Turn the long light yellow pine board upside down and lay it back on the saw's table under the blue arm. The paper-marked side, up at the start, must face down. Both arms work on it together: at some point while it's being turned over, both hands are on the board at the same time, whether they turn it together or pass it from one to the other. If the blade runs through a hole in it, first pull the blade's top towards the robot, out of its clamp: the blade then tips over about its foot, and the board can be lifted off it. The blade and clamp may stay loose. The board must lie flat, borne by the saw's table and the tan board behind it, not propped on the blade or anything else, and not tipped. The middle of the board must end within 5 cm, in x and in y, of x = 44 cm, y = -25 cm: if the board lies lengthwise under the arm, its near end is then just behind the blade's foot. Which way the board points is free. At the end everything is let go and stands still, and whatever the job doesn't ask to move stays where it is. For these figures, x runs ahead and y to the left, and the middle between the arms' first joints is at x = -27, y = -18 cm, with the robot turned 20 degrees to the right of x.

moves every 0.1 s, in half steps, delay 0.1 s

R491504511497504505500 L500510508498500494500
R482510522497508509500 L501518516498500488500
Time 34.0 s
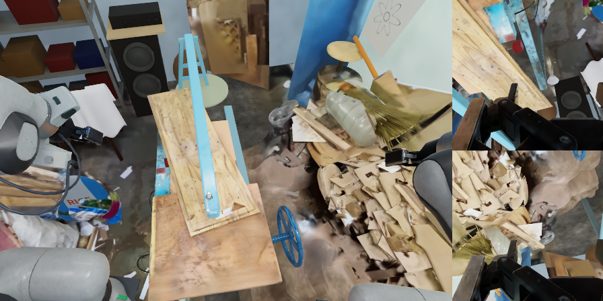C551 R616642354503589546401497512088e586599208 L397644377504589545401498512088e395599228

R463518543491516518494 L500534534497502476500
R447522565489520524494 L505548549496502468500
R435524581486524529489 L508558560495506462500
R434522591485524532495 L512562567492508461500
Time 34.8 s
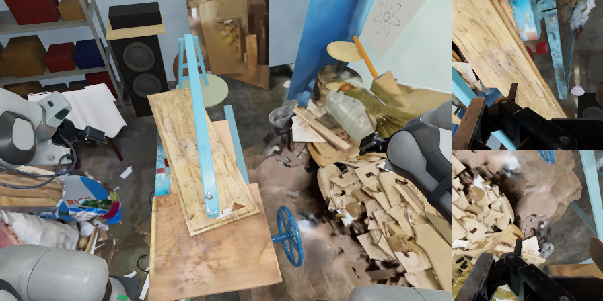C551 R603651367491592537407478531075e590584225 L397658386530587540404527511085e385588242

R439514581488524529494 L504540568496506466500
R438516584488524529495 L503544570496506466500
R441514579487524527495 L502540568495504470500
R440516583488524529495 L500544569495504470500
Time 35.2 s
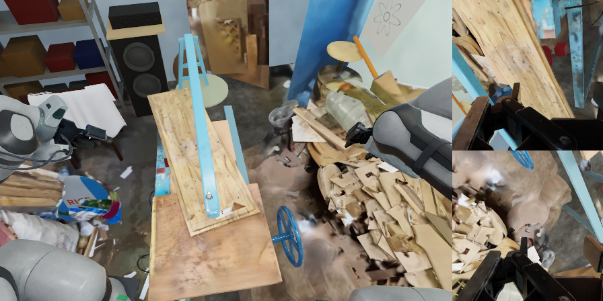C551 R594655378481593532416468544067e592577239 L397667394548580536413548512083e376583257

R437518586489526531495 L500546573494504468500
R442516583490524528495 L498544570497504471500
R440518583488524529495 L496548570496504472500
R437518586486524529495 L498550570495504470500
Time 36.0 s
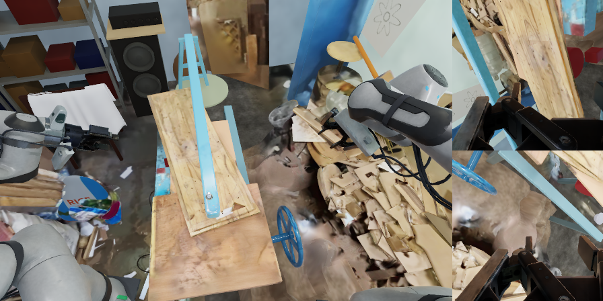C551 R579663395464589526438456565054e593572263 L398681408573561531434575509080e367579287

R459510563493518519500 L496526554500504485500
R454510567492520521495 L501528556500504479500
R441510575490524528495 L504536560501504468500
R442514576489524526495 L508536558501504462500
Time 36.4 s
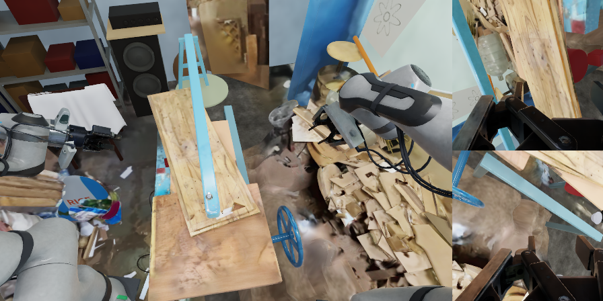C551 R572667404456586526451453573046e593572275 L396689415578556528440580506077e363582302

R440520583487524527495 L513544561501504456500
R437524588488526529495 L513552563499504450500
R440522585487524527495 L511552562498504453500
R439522588487526527494 L512558567497504451495
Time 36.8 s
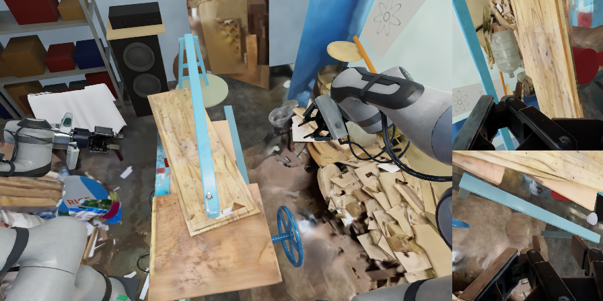C551 R565670412448582526464452580042e592573284 L397695421585545527452587506077e352592310

R435522589488526529495 L512560572495504451495
R438518584489526526495 L511556570495504456500
R438522584487526527495 L512564572493504458500
R437522586487526527495 L514568571493504458500
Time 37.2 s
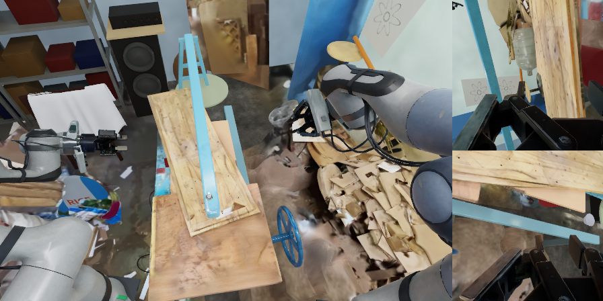C551 R556675421441576527479454586036e590577296 L398704428593528526470595504072e337611318

R438520584489524526495 L512568567494504460500
R439522586489524526494 L518574564495502462500
R439522586487526527495 L521580562496502466500
R439522586487526527495 L526580559494502468500
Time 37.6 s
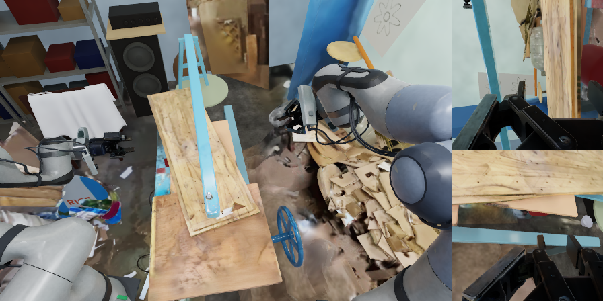C551 R548679430434570529495458590028e589581306 L400714435596512524487599502072e332630327

R439522586488526529495 L541576550497504476500
R437524586488526529495 L555572544497504484500
R439524586487526527495 L566566536499502490500
R437526586487526527494 L577550533500502494500
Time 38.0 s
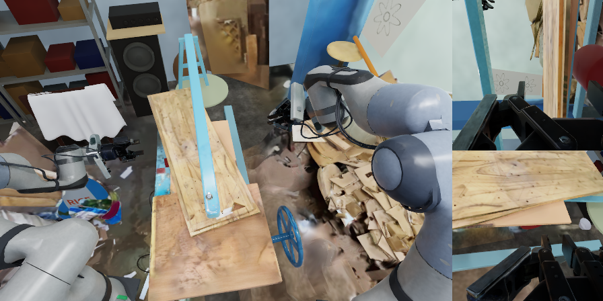C551 R540684440429562532510464593021e587587315 L406726441597502524498600500072e332647334

R435526589488526529495 L584540535
R437524586488526529495 L588530536
R435528587488526529495 L582518535e531530539
R433530590488528529495 L573510534e530522537
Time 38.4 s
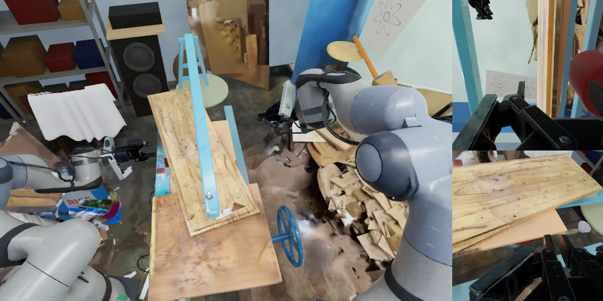C551 R530689450424554537527474593015e585595325 L420733444598501522499600498072e337654340

R437528586487526527495 L563504533
R434530585487526527495 L539500530506496498500
R432532586488526529495 L520498525505494496500
R432532586488528529495 L507496523505494496500
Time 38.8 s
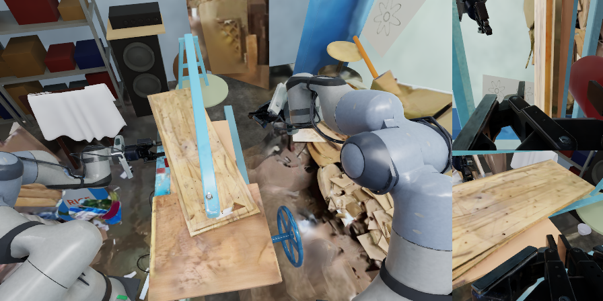C551 R521695459422546543540484590006e582605333 L428734445598503520498600498072e340655343

R431538582489526526495 L502494520505492494500e507502508
R432544578489524526495 L504494520505492494500e509500508
R429546574489524526495 L505496515505494496500
R447532560491520519500 L507500510
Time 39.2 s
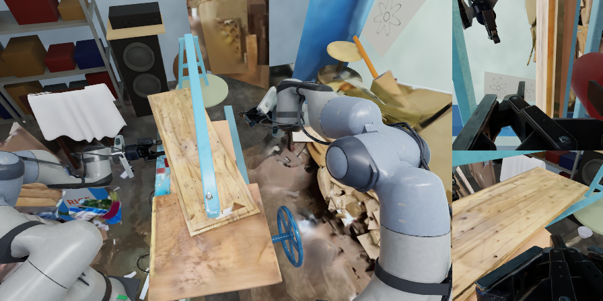C551 R512701466422540547549494587001e580614338 L427733447598501522499600498072e340655344

R452542542495514512500 L505498511
R455548524499510509500 L505496511
R450558513500508506500 L505496511
R461546510501506504500 L505496511
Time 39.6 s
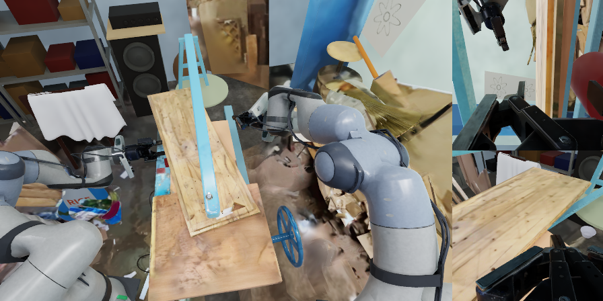C551 R505709470422538550554500584000e576623342 L427733447597501522499600498072e340655344

R461552508504506501500 L505496511e515488516
R463552509504506501500 L505496511e515486516
R465552509506504500500 L506498506
R468548510504504501500 L505496503
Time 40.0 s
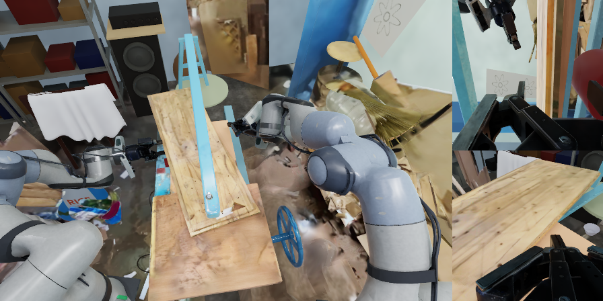C551 R499720468422538550554501584000e574630344 L428734448597500524500600499072e341655345

R477534513505504503500 L503494501
R480526517507506502500 L500492500
R484518515506506500500 L500492500
R486516515506504500500 L500492500
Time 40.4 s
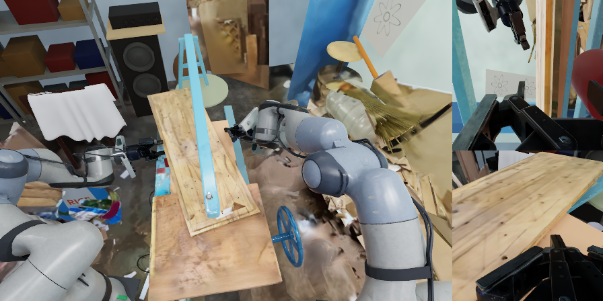C551 R497726467422538550554502584000e572635345 L428734448597501524500600499072e342655345

R485514513504504501500 L500492500
R486512515504504501500 L500494500
R486512515504504501500 L502496499
R488510514506504500500 Le512484511
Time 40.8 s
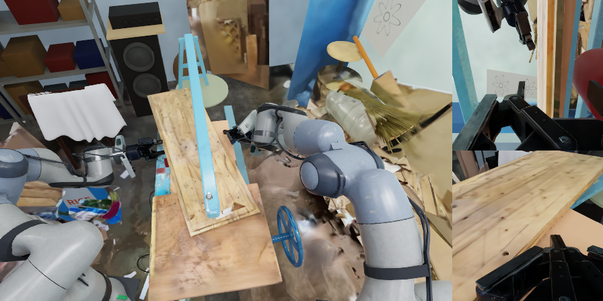C551 R495729467422538550554502584000e572637346 L428733448597500524500600500072e342654346

R487510512506504500500 Le512486511
R490506514506504500500
R492500515504506501500
R494496514504506501500
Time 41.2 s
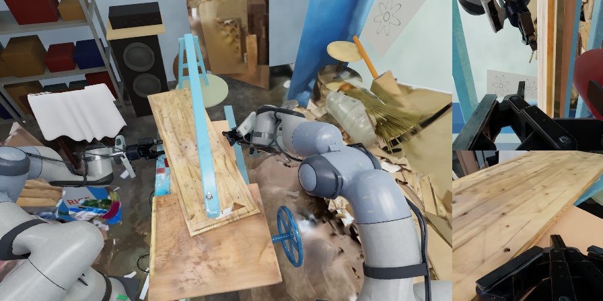C551 R494731466422537550554501584000e571639346 L428733448597500523500600500072e343653346

R494492514504504501500
R494492514504504501500
R494494514504504501500
R493494513
R493494513
R493494513
R493494513
R495494512
R495494512
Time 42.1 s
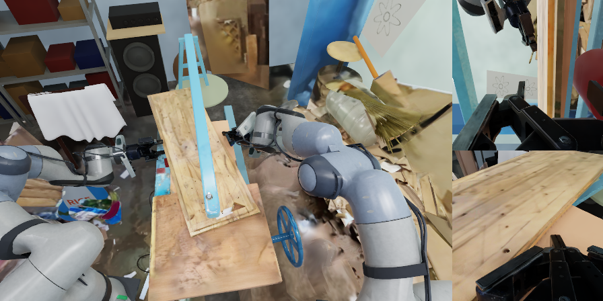C551 R494731467422537550555501584000e571640346 L428733448597500523500600500072e343652347

R495496512
R497498509
R497498509
R497504509
R497510509
R497510509
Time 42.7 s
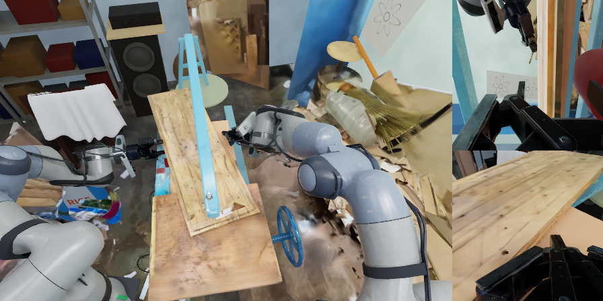C551 R494731467422537551555501584000e571640346 L428733448597500523500600500072e343652347

R497514509
R495514510
R495510510
R494512508
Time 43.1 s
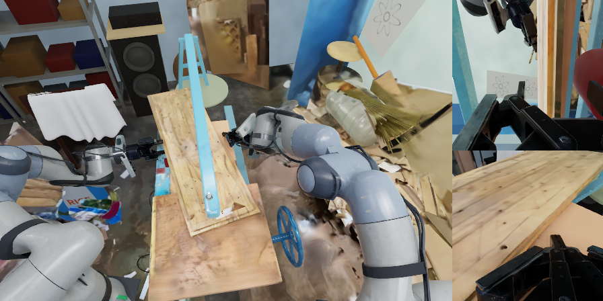C551 R494733467422537551555501583000e571642346 L428733448597500523500600500072e343652347

R496518508
R497520505
R497526505
R500500500500500500500
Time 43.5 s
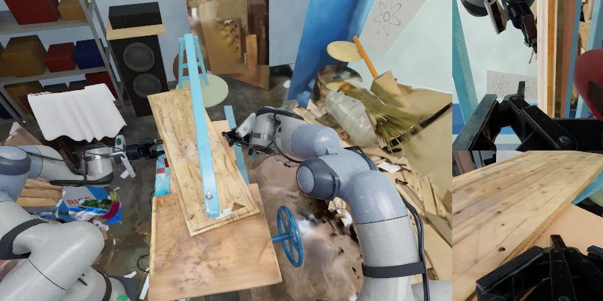C551 R494733468422536551555501583000e571643346 L428733448597500523500600500072e343652347

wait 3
R497498499
R497494497501502497500
R487494493
R479494492
R471496488
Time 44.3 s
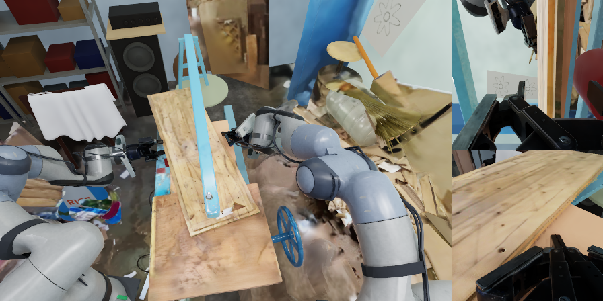C551 R493733468422536552556501583000e571643346 L428733448597500523500600500072e343652347

R467498487
R459502481
R447504479
R449504478
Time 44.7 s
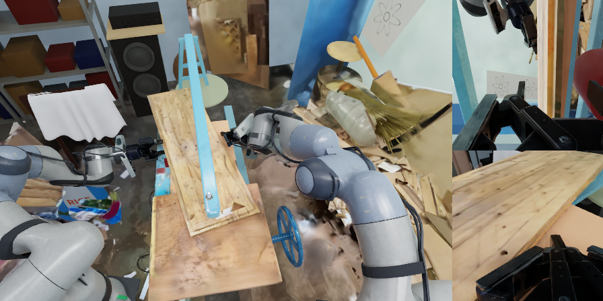C551 R492733468424536553557500582000e570643346 L428733448597500523500600500072e343652347

R442504474
R439504473
R439506473
R446506475
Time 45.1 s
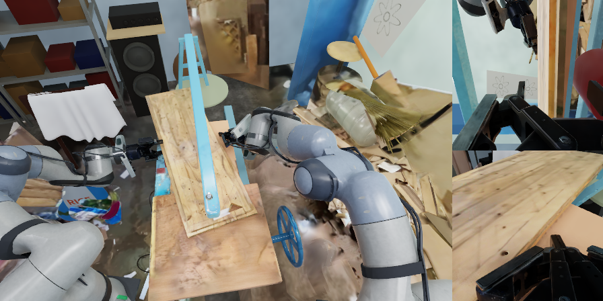C551 R489733467424537554558500582000e569643346 L428733448597500523500600500072e343652347

R449506476
R449506478
R447506477
R444508475
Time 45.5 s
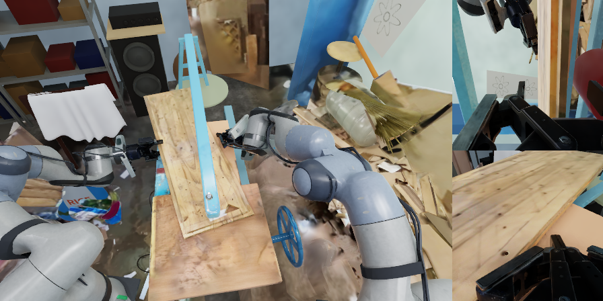C551 R487733466424537553557500582000e567643345 L428733448597500523500600500072e343652347

R449508476 Le506492505
R454508479 Le506492505
R459508481
R464508484
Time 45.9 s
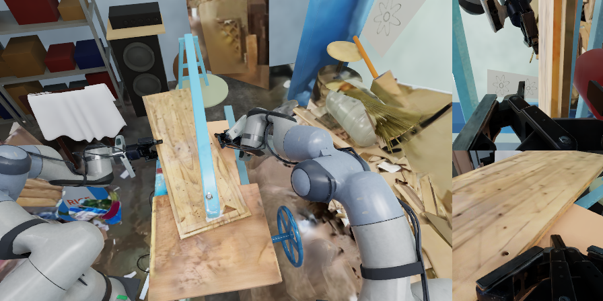C551 R485733465424537553557500582000e567643345 L428733448597500523500600500072e343652347

R464508484
R464508484
R464508484
R464508484
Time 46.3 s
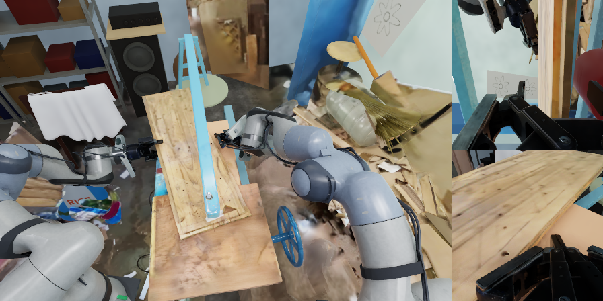C551 R485733465424537553557500582000e567643345 L428733448597500523500600500072e344651347

R464508484
R464508484
R464508484 L498500501500500500460
R464508484 L499498503500500500460
R464508484 L498498501500500500460
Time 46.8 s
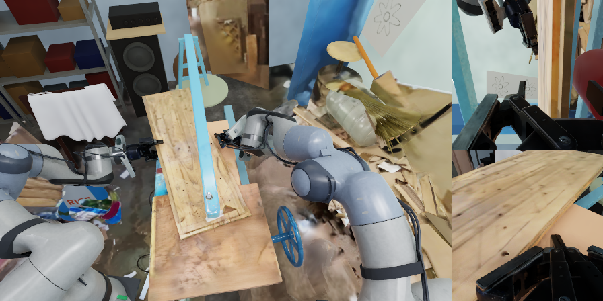C551 R485733465424537553557500582000e567643345 L428733448597501523499600500063e344651348

R464508484 L500498500499500498460
R464508484 L500500500499500498460
R464508484 L500500500500500500470
R464508484 L501500502500500500484
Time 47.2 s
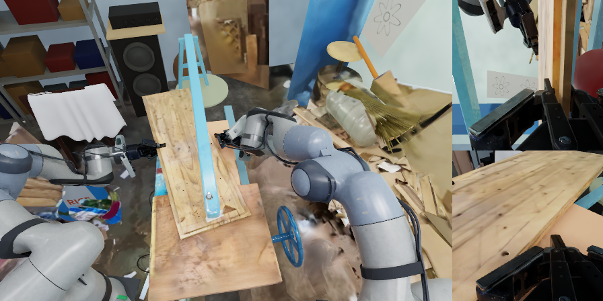C551 R485733465424537553557500582000e567643345 L428733448597500523500600500015e344651348

R464510484 L501502502498500501484
R464508484 L501502502498500501484
R464508484
R464510484
R464508484
R464508484
R478500475 L495474510499502496490
R490490468 L491448518500502492490
R509478460501494497500 L476422524500504487490
R527466452501492497500 L461398529502504485490
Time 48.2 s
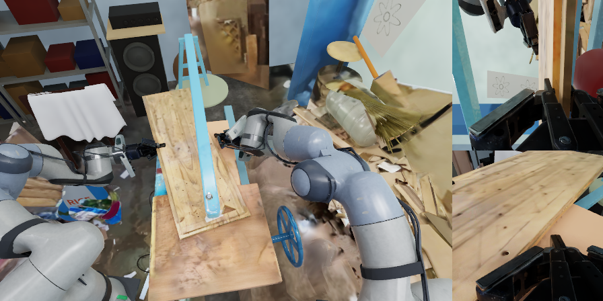C551 R485733464424537554557499582000e567641345 L427732448597500523500600500015e344650348

R543454449501492496500 L451378532500504481490
R563436453505490494500 L431384528501506483490e475488474
R578426453506490492500 L418386519502510480490e473500473
R583422451507488489500 L408390507504512478490
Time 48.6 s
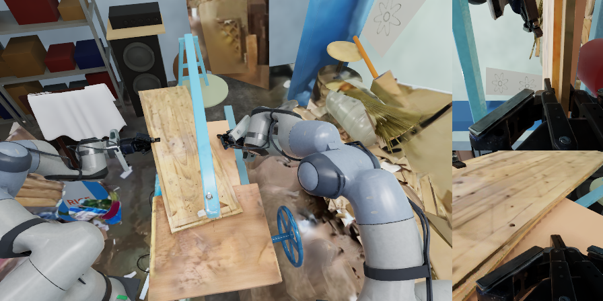C551 R490729461424539552555496583000e570634344 L420728453597502523498600499016e344649348

R563440453504488492500 L431398500503510476490
R558440451505484488500 L428404497503510476490
R557440449505480484500 L425408496501512477490
R564434451508478479500 L415408497501516477490
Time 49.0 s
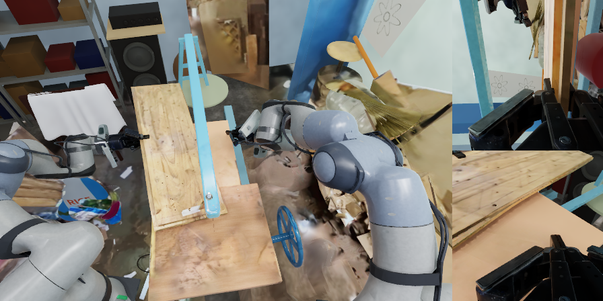C551 R500720458424541551552490585000e576621342 L407725454598504520496600500016e343649346

R552444457505482484500 L432410498501514475490
R552440457505482484500 L428408503501512475490
R549438456505482482500 L426408506501512475490
R553432454506480477500 L418406506501512475490
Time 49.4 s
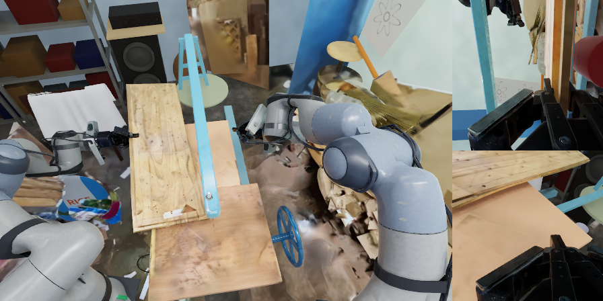C551 R507713456425545548545480587000e578614338 L397722453599505515495600500018e342650346

R542444460502484485500 L437414507501510475490
R545430455504480480500 L434386510501510475490
R547420450506476473500 L433358512500510473490
R538436455504480478500 L449368511498508473490
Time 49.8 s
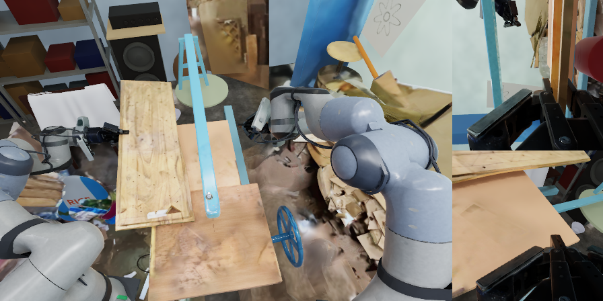C551 R513705454427551545534471589000e580606333 L387717454599505511495600500020e343653347

R535424451505480475500 L460342512498506473479
R534420446508478470500 L474322512499504471478
R525440451503482476500 L485340507499504471478
R523432447504480474500 L494318502499504469490
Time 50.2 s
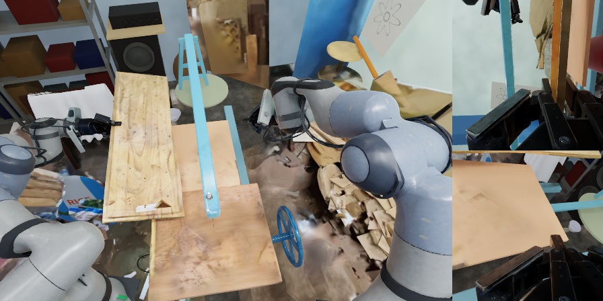C551 R518693451430559541519460590000e581598327 L382704457600504508496600500022e344651348

R517456453500486481500 L492344496499504469490
R523446451503482476500 L494322495498502467490e469468466
R518462457501488483500 L493344492498500467490e469476466
R521448454503484476500 L503322489498500465490
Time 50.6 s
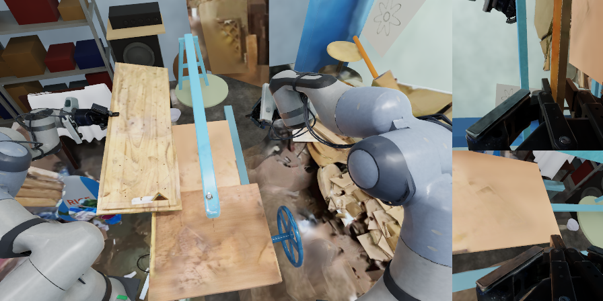C551 R520687448433563539509455589000e580593322 L383694459600502507498600501022e344648348

R518462457501488483500 L500352485497500470490
R521446452503484476500 L510330486497500470490
R516460457501488483514 L509350489496500472490
R518448450505484475500 L524328490495498470490
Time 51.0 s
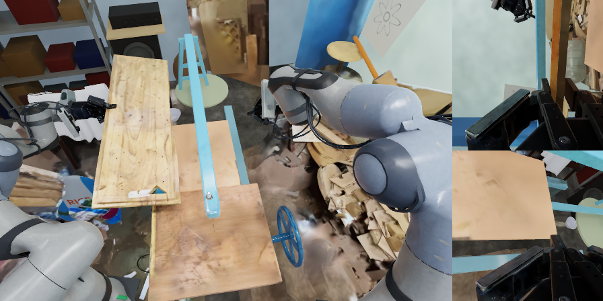C551 R522679445438569537497450586001e580589316 L385681459600498506502600501023e343643345

R516464455500488481500 L518348490496498472490
R520452450503484476491 L530328489495498470490
R518464457500488481492 L521352487496498472490e472462458
R519462454502488479492 L529348485496498472490e473458454
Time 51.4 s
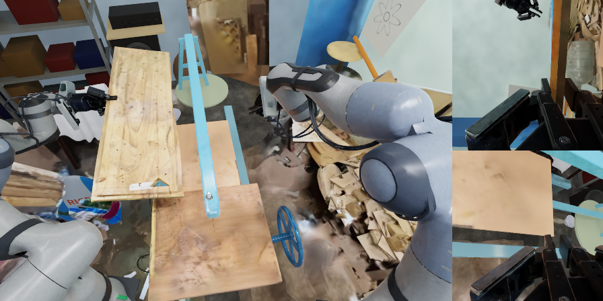C551 R522674443442573537486447584009e580586312 L389672459600497506503600501023e342637344

R519460452504486478500 L535348485496498474490
R520456450504484474500 L543342483497498476490
R517466455502490480500 L530360482497498476490
R515478462498496488500 L516378485497498476490
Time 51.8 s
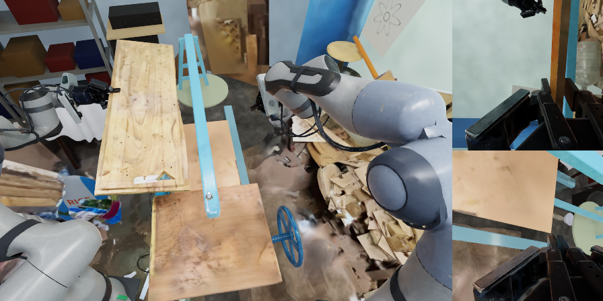C551 R523668440447577536474445579006e581583308 L395662459600497506503600501023e342632341

R519478459500494485494 L524378482495498476490
R522474457502490479514 L536370482495498478490
R523464453505486475500 L551356482495498478490
R518468457500490481507 L541364483495498478490
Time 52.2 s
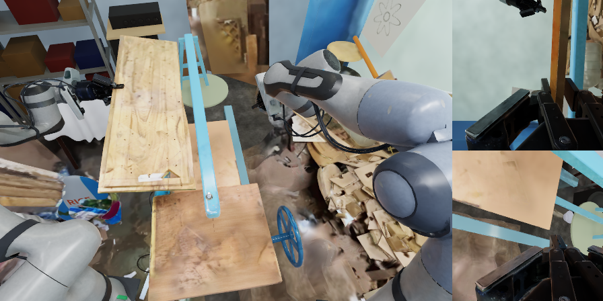C551 R524665438451579536466444575008e581581304 L401657458600498506502600501023e342626339

R515478462498496488494 L524378484495498478490e483476465
R519478461500494485491 L530382482496498480490e484474463
R522476457502490479500 L540380479497498482490
R523468453504488474500 L554372477497498484490
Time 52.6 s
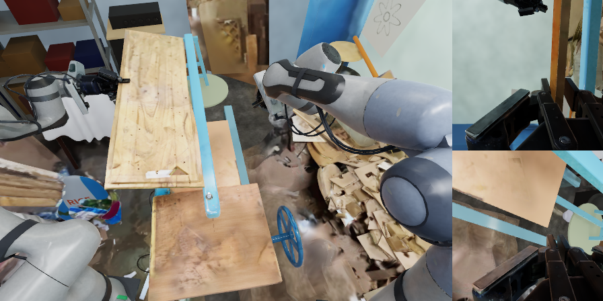C551 R525661435455581537458444571010e582579301 L408651457600500505500600501023e344621338

R520470456502492480500 L544378478497498484490
R521468452504490480500 L551376476496498487490
R525470451504488478500 L557376474495498489490
R528468449506488473500 L567374473495498491490
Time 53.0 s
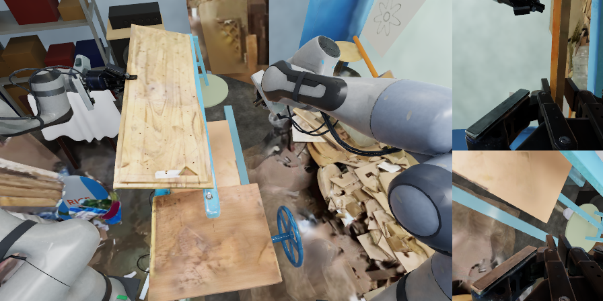C551 R526655432461584538446446564011e582577296 L418645455600504504495600502023e346614335

R524476455502492480500 L549382476496498489490
R523474453504492480508 L555384475495498491490
R525474452506490477508 L559386474496496493490
R528470449506488473507 L567384473496496495490e508454458
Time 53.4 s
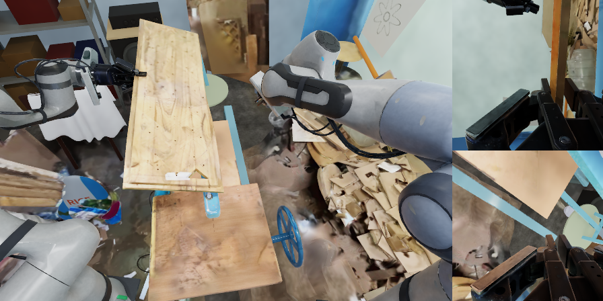C551 R527652429466585539437448558015e583576293 L427641452599511503489599502023e350608334

R524478455504492480500 L548390479497494490490e501468462
R525476452504492480504 L553392475496496493490
R527476452506490477500 L556394472497496497490
R528474449506488473500 L564392470496496501490
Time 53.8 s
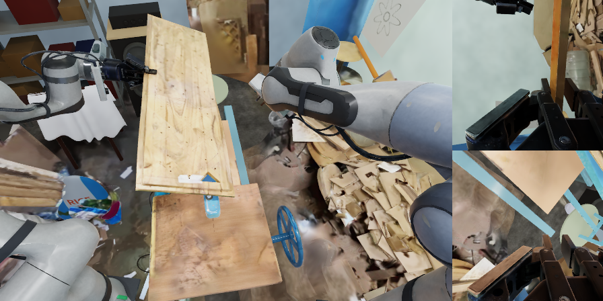C551 R528648426472587542429452551021e584575288 L438636449598518503482598502023e354601331

R524480455504492478500 L548398479497494497490
R523478453506492477505 L556398477498494501490
R523478453507490477505 L561400475499494503490
R525476451509488474500 L569398472497494505490
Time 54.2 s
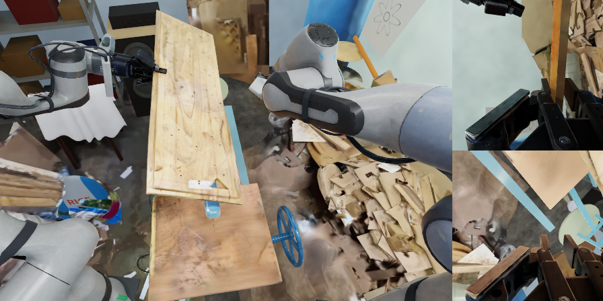C551 R530644423478587544420458544026e586574284 L447633445596527502473596503023e360594327

R524482455504492480500 L552402480497494499490
R523480453506490477500 L559406480497492503490e527466465
R525478452507488475500 L562408479498490507490e532464463
R526474450510486472500 L569408479499490511490
